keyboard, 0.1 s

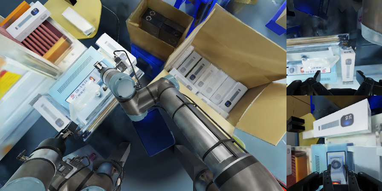R -217 653 211, -47 78 41, 56 62 -54, 34. L -323 530 -69, -31 90 31, -72 0 -70, 88. Camera 780, -2 99 14, 100 2 0

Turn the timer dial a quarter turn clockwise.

R> x1
